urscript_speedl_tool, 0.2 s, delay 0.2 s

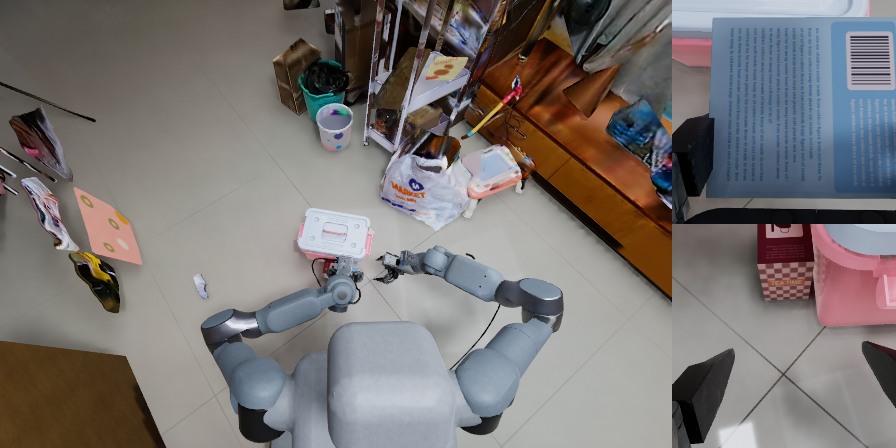R 144 1352 418, -64 76 13, 17 -2 98, 81. L 22 1251 384, 7 88 47, 99 0 -15, 85. Camera 1492, -1 91 42, 100 1 0

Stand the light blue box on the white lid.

speedl(in_tool([0.001, -0.005, 0.007, 0.01, 0.01, 0.02]), a=5) # right
rq_move(49) # right
speedl(in_tool([0.237, 0.035, 0.126, -0.05, 0.04, 0.13]), a=5) # left
rq_move(58) # left
